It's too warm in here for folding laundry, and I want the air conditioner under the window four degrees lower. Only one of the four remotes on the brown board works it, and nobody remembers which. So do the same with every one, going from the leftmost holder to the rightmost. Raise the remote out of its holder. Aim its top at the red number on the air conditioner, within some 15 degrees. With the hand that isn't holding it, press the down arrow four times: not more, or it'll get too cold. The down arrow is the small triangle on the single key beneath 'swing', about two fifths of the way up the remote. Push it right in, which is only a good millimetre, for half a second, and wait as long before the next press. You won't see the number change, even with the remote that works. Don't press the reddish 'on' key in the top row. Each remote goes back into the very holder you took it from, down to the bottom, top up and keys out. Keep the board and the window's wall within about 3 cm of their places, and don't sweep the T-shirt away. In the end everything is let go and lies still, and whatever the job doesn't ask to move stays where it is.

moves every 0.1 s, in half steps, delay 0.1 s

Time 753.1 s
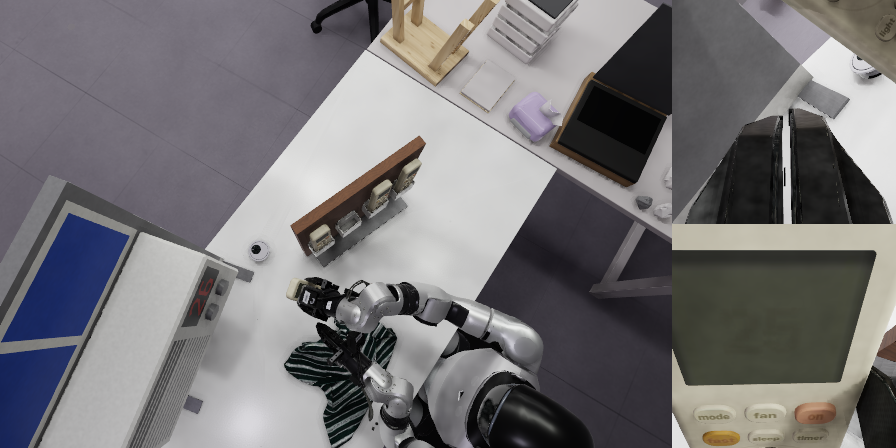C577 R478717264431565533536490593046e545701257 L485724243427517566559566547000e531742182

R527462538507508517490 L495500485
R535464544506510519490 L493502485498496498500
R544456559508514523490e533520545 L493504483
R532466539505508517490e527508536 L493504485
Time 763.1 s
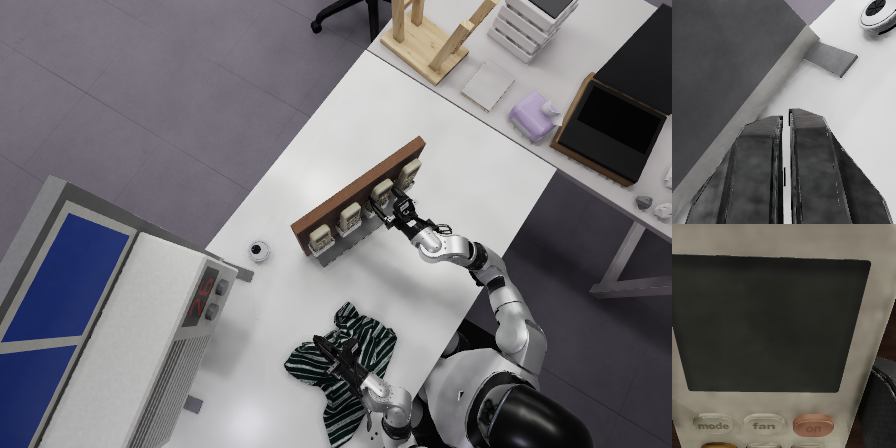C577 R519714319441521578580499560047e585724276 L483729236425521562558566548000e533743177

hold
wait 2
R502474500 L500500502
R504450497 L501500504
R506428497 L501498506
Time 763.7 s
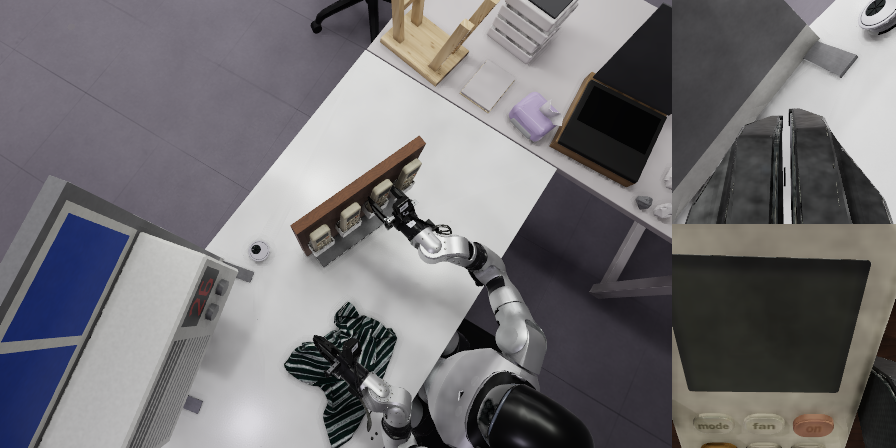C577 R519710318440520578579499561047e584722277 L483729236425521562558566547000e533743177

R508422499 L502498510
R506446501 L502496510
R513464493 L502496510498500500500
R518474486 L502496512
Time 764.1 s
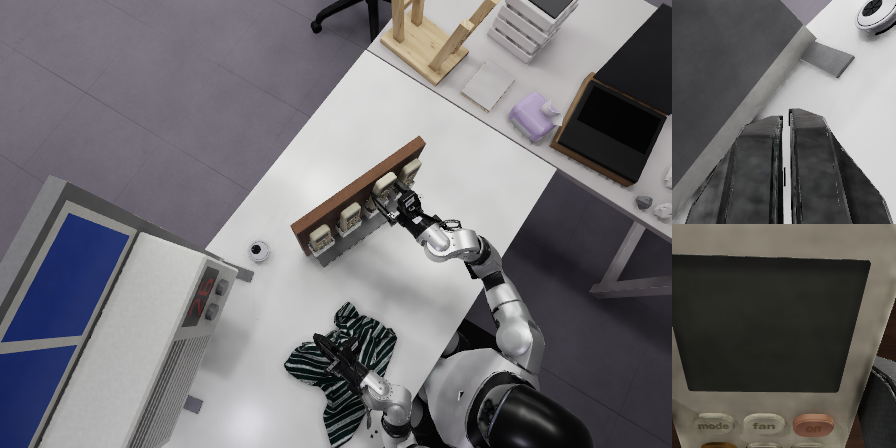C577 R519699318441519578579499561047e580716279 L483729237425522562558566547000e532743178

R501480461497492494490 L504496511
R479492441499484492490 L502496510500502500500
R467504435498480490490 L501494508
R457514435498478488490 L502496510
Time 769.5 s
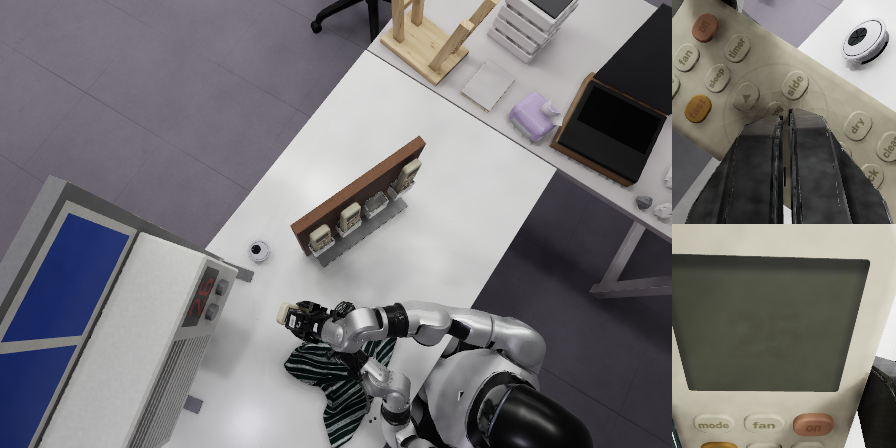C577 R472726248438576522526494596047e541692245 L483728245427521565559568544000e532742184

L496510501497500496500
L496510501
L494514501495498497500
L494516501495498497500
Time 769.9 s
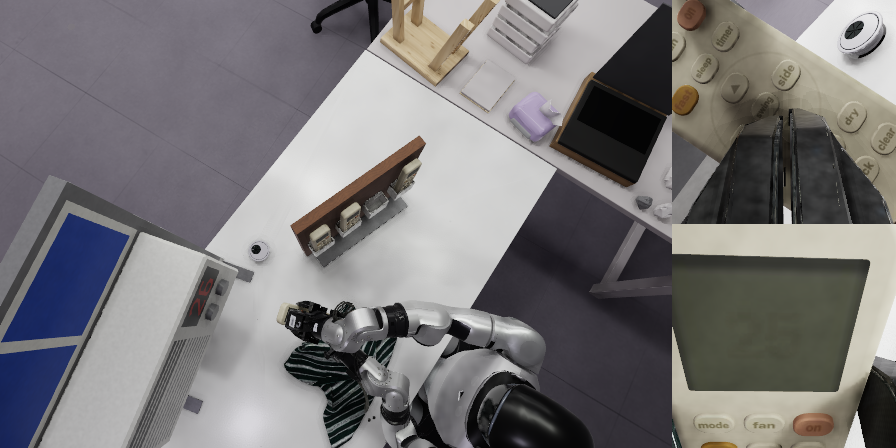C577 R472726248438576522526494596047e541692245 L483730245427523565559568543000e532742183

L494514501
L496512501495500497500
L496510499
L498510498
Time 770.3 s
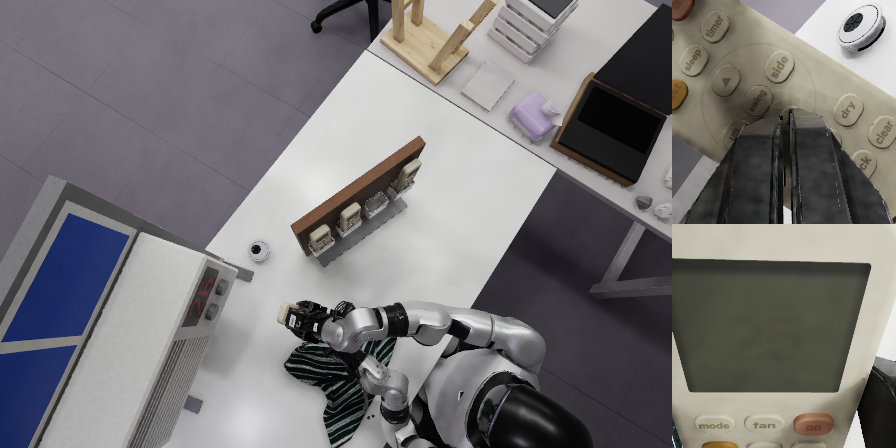C577 R472726248438576522526494596047e541692245 L482731245427524564559568543000e532742184

L498508498
L498508498
L502496500504502499500
L507484503508502500500
L504484501508502500500
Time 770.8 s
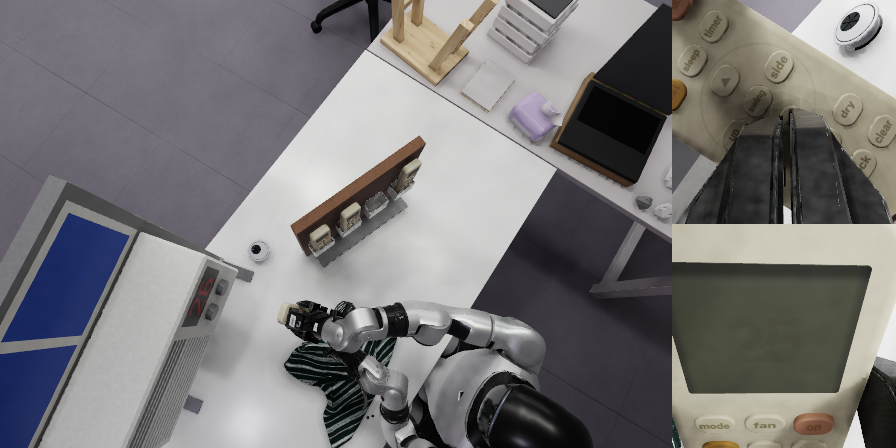C577 R472726248438576522526494596047e541692245 L483731246427524564560568542000e532742184

L502486500
L498494500502500502500
L498500500
L496504501498498500500
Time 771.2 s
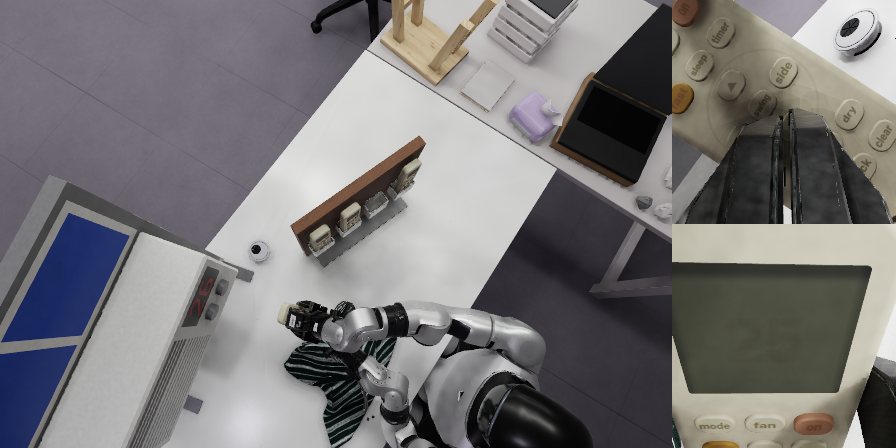C577 R472726248438576522526494596047e541692245 L483731245428524565560567543000e532742184

L496508501
L496506501496498501500
L496508501
L498508500
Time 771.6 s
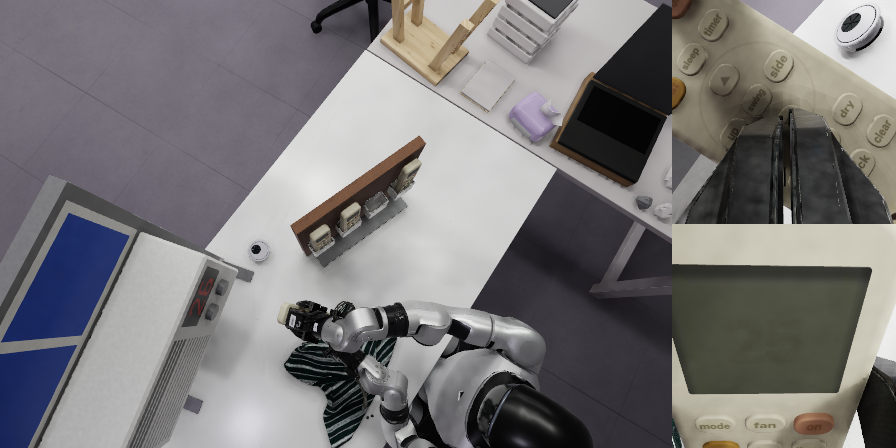C577 R472726248438576522526494596047e541692245 L482731246427524564560568543000e532742184

L498506500
L500504498
L500504498
L504492497504500499500
L506480499508502500500
L506482499506502501500
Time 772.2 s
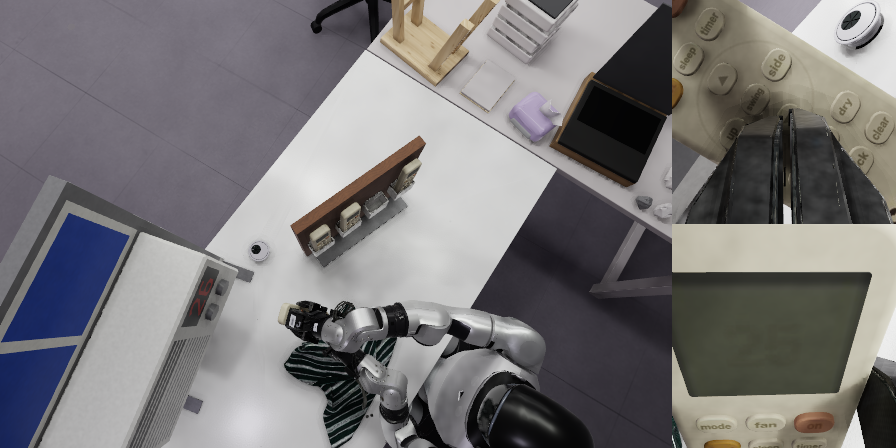C577 R472726248438576522526494596047e541692245 L482732245427524564560568543000e532742184

L504486501505502503500
L500496502
L498500502500500500500
L496502503
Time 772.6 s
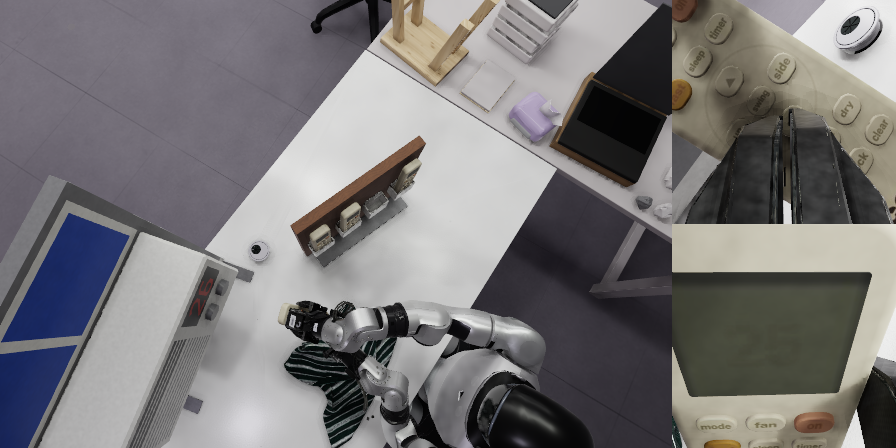C577 R472726248438576522526494596047e541692245 L483731245427524564560567543000e532742183

L496506501498500500500
L496504501
L496504501498500500500
hold
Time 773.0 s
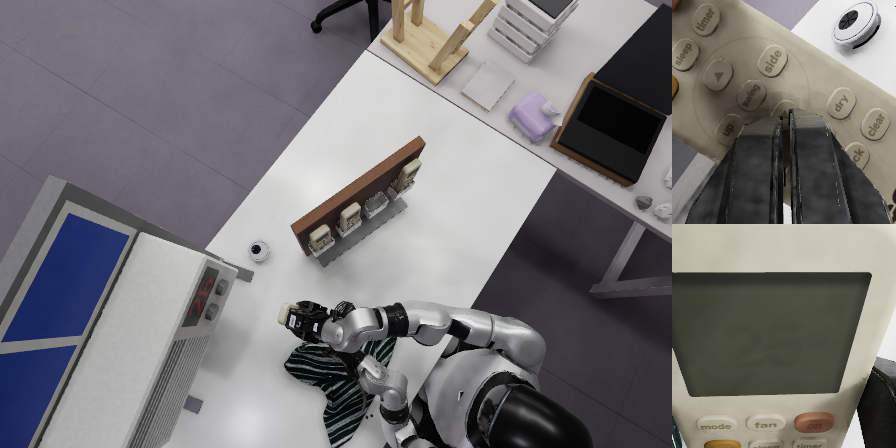C577 R472726248438576522526494596047e541692245 L482732246427524564560568542000e532742183

hold
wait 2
L502488500504500501500
L506478501509502502500
L506478501507502503500
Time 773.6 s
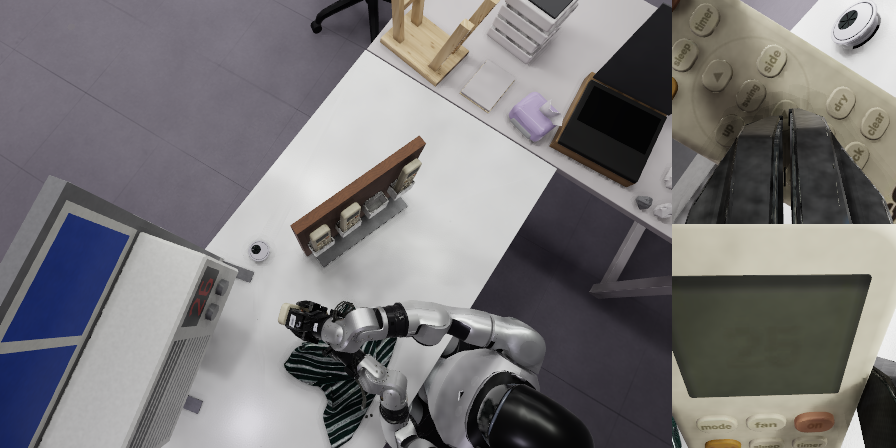C577 R472726248438576522526494596047e541692245 L482732246427525564560568542000e532742183

L504482501505502503500
L502494502
L501498504500500502500
L498502502498500500500
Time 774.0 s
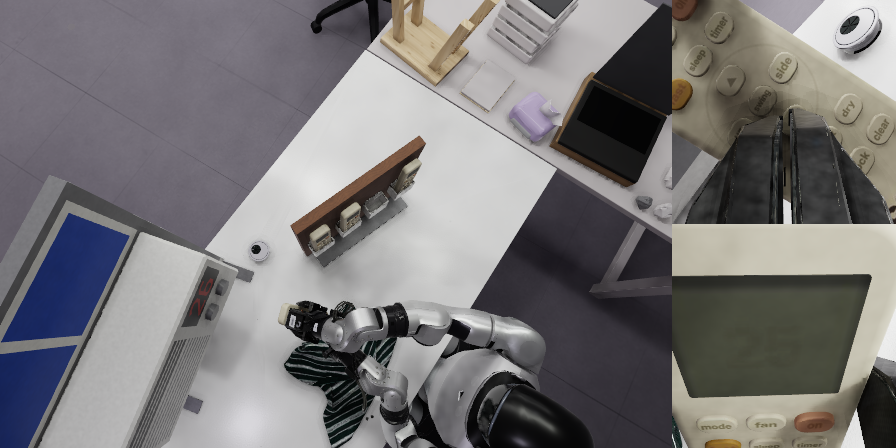C577 R472726248438576522526494596047e541692245 L482731245427524564560567543000e532742183

L496506503
L499504504
L498504502498500500500
hold
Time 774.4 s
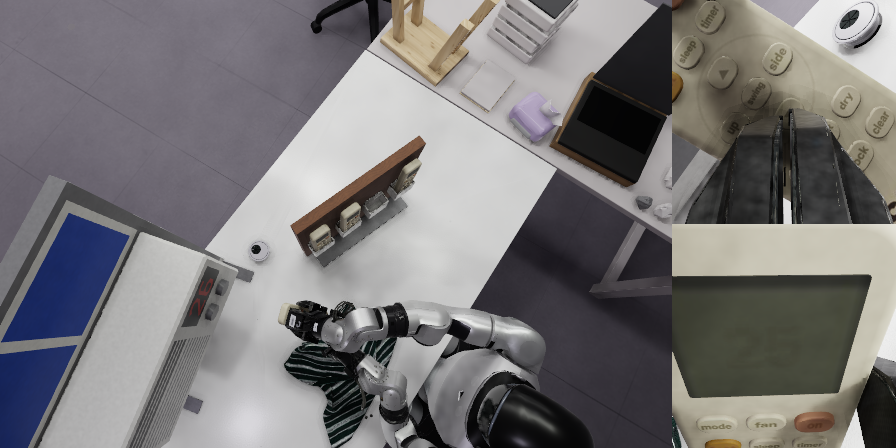C577 R472726249438576522526494596047e541692245 L482732246427525564560567543000e532742184

hold
hold
hold
L506486501505502503500
L513470502509504504500
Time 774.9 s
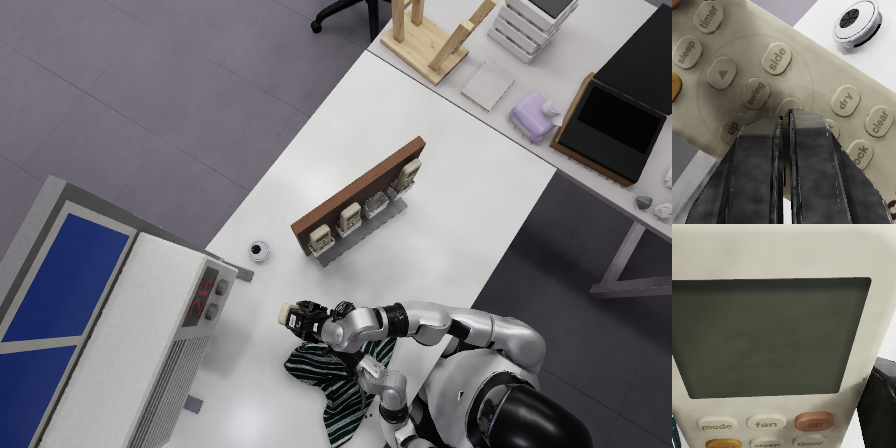C577 R472726248438576522526494596047e541692245 L482732246427525564560567542000e532742184

L511472502509504504500
L507478503507504505500
L502486502505502505500
L502486502503502506500
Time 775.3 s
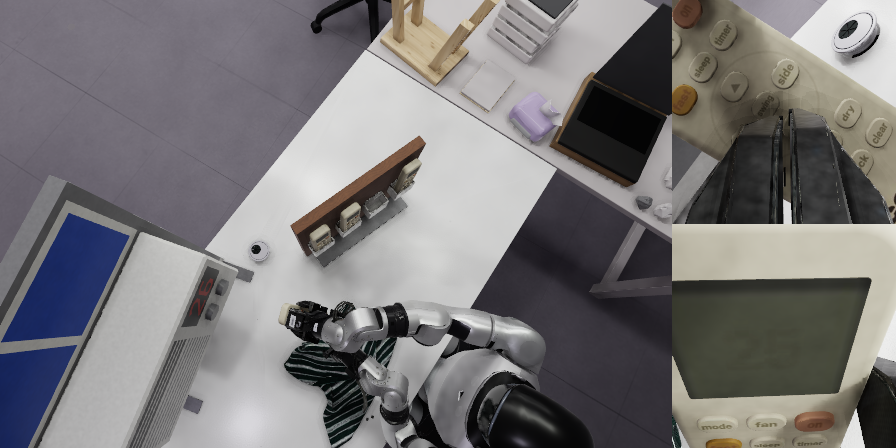C577 R472726248438576522526494596047e541692245 L483730246428523566561566543000e532742184

L502488500
L500488500
L500490502
L500492500
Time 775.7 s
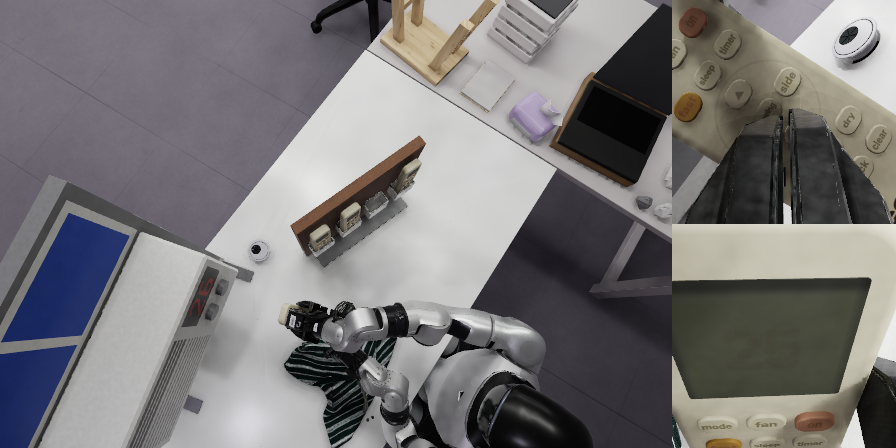C577 R472726248438576522526494596047e541692245 L483730246428522566561566544000e532742183

L500494500
L500496500
hold
hold
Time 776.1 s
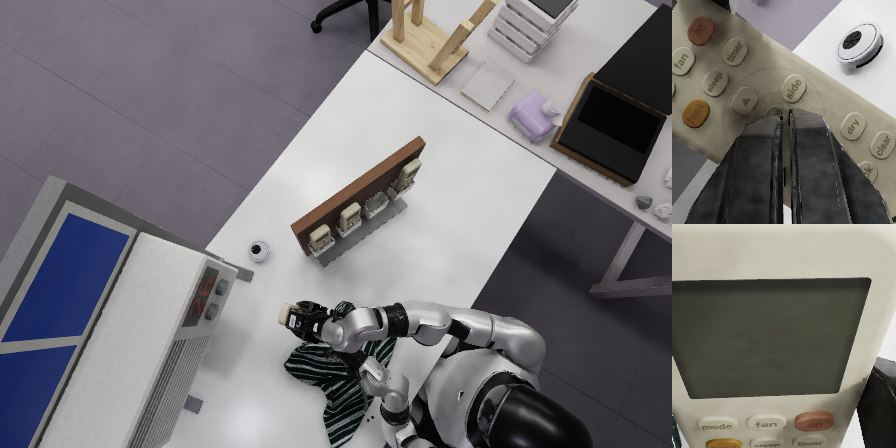C577 R472726248438576522526494596047e541692246 L483729246428521566560567544000e532742183

hold
R505490528501502506490 L499494496
R510478555504504511490 L500490490
R516470574505506515490 L499486486
R513476546504502511490 L500490490
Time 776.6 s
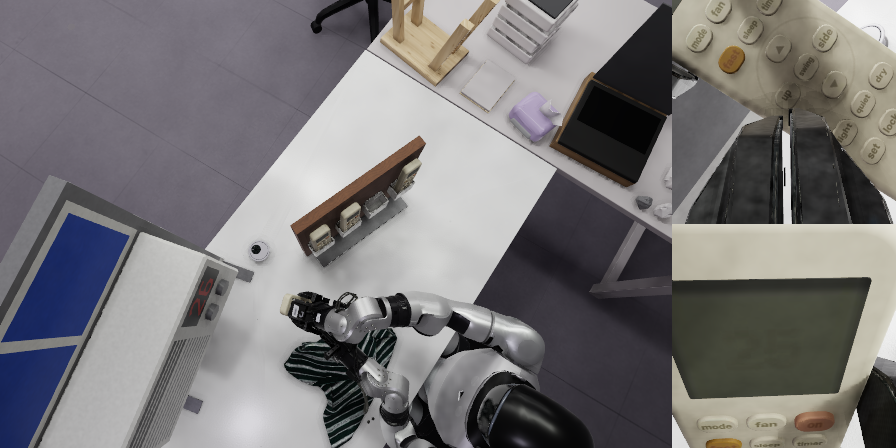C577 R473724255436573524529494595047e543695251 L483727245428520566560567544000e532742183

R520474541505504515490 L500496492502500500500
R529470543506506519490 L500500490
R538460560507508525490 L500500490
R525464536506504519490 L498498490
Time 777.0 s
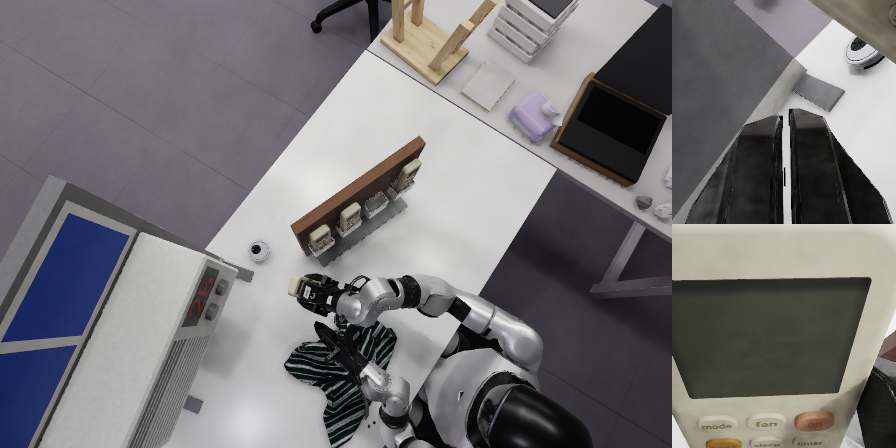C577 R478719266429564531535493594047e547701261 L483726243428519567559567544000e531742182

R531462533506506519490 L499504492
R540464537506508519490 L498508490
R553458553507512525490 L498508490
R537466534506506519490 L499506492
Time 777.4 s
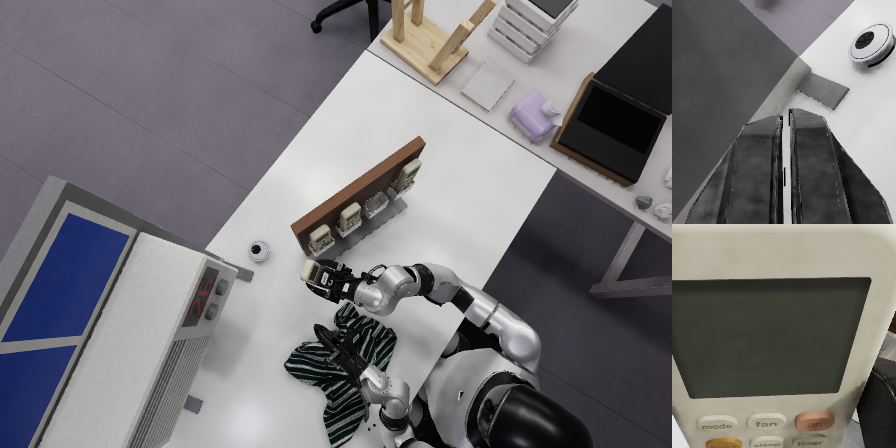C577 R483714273425555536539493592047e552706266 L483726242428519566559567545000e531742181

R538466531506508519490 L499506494
R547466536506510519490 L499510494
R560462550508514523490 L499510492
R543468533505510517490 L499508494
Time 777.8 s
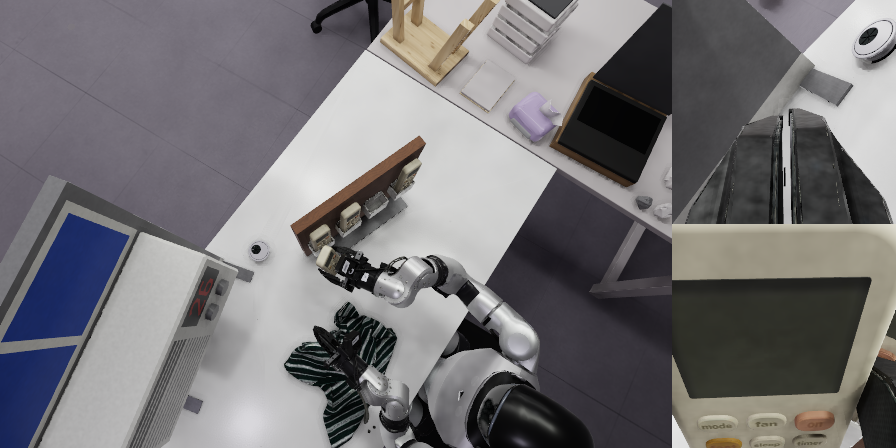C577 R492707280421543544546494589047e558710271 L483727241427519566558568545000e532742180

R545472532505512517490 L499508494500500498500
R550474539505514517490 L501510494
R565470553508520519490 L500510492497500496500
R546474538505514515490 L501508494
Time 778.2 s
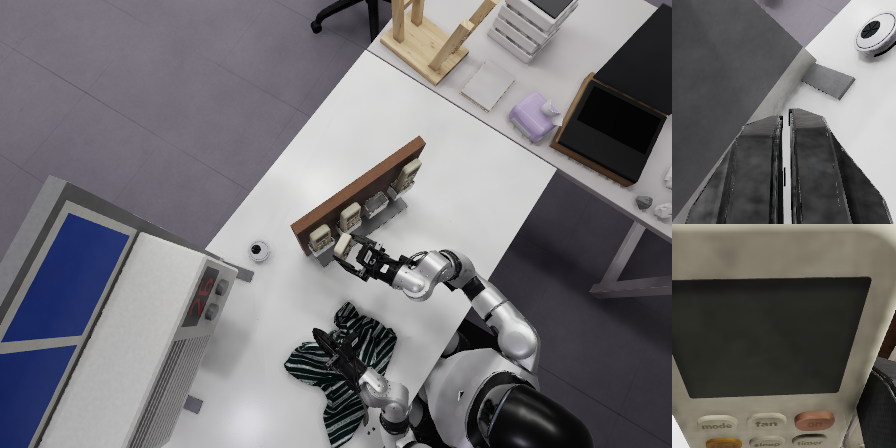C577 R500702287421532552553495584047e564713274 L482727240427519566558568545000e532743179

R546482540502514512490 L501510494
R552490549502518510490 L501510494
R563490563504522509490 L500512492499500494500
R545492544501518508490 L501508494
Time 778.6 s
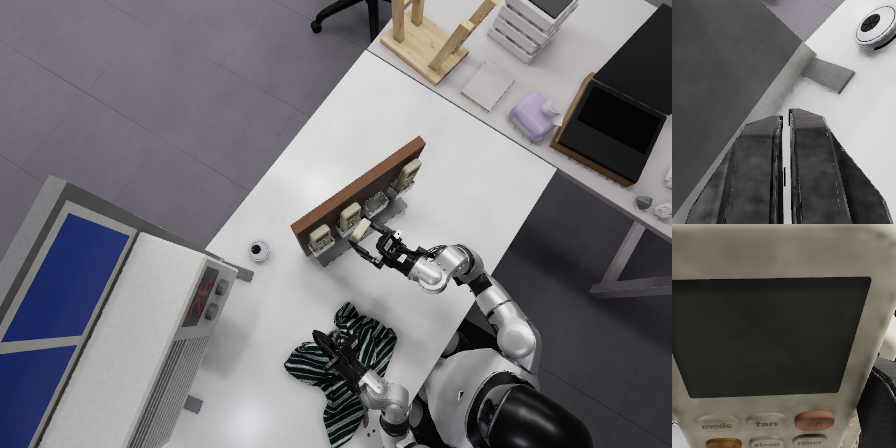C577 R507699293423526559560496580047e569714277 L482728239427520565558568544000e532743178

R542492551499520504490 L501510494
R544496561496524499490 L500512492
R554498579495530497490 L500512490497500494500
R540504560495522495490 L501508494
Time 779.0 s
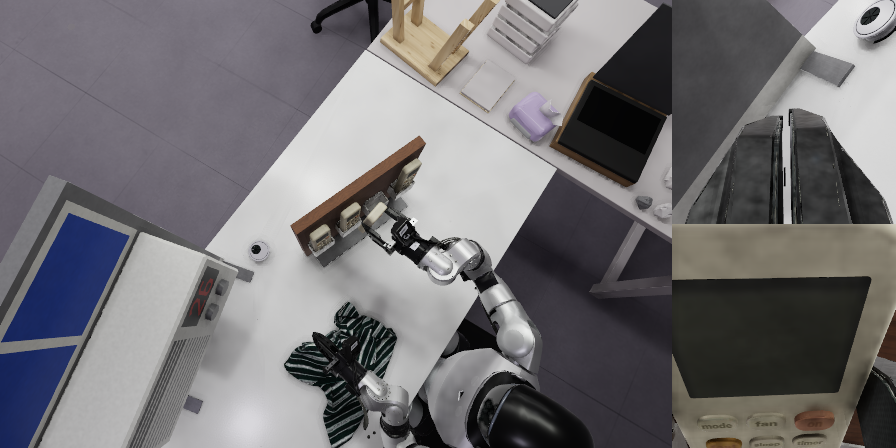C577 R514696302430523567569498573047e574714278 L482728238427521565558568544000e532743177

R534506561491526494490 L500510492
R536506573484534489490 L502510489
R530506562486530490490 L500508492
R511518547490516492490 L501506494
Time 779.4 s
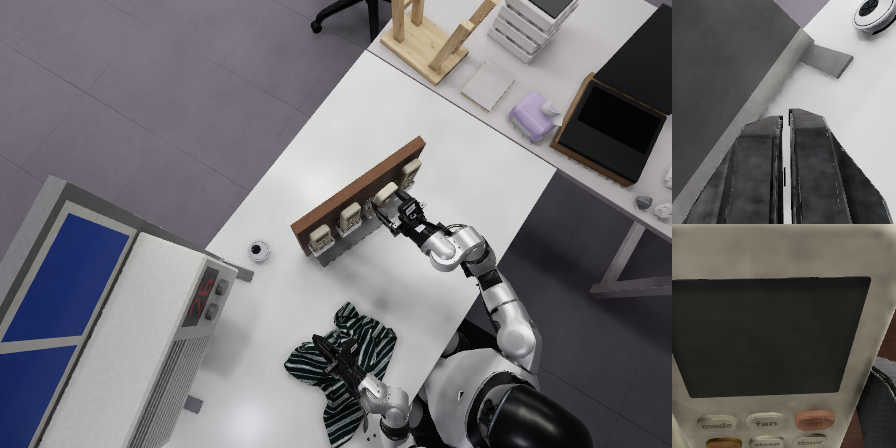C577 R519695312442529576579499561047e575711280 L482729236427522564559568543000e532743176

R492528534497506494490 L501508494
R491526530 L503508495
R496528521 L502508498
R502532512 L502506498
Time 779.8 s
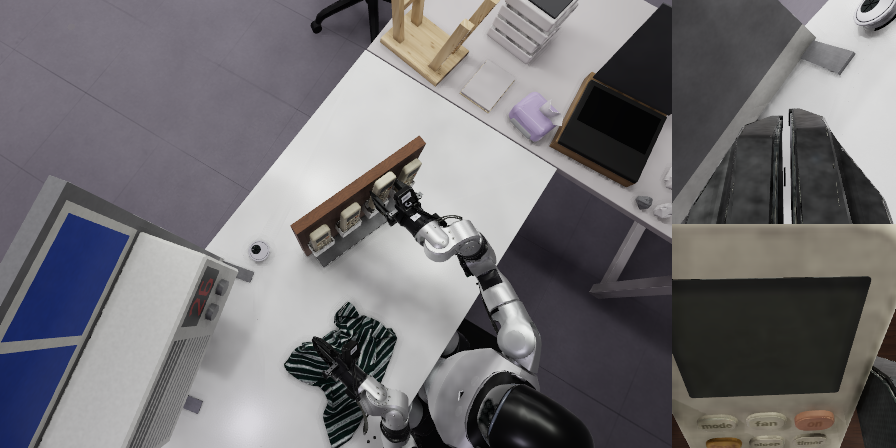C577 R518698317445532577581499558047e575710280 L482729235427522564559568543000e533743175

R503532507 L502506498
R503534506 L500506498
R503540506 L500506500
R505544505 L500506500
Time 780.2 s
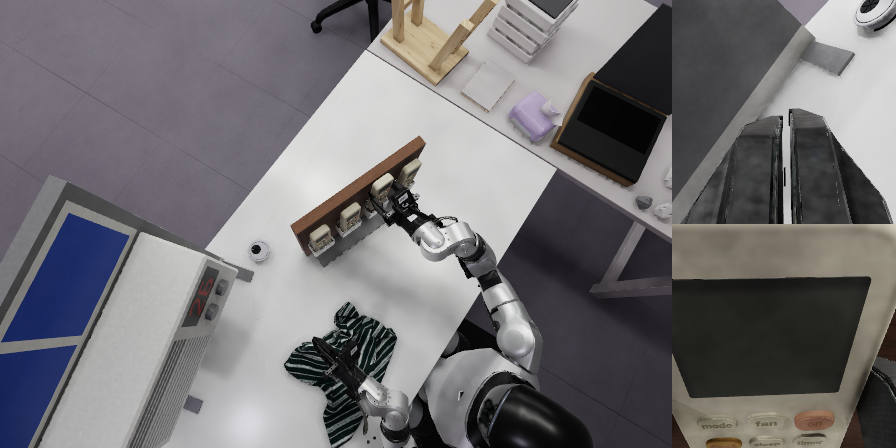C577 R518703318446532577582499558047e576713279 L482729235427522565559568544000e533743175

R505540503 L502504500
R505532505 L500504500
R505528505
R505520505
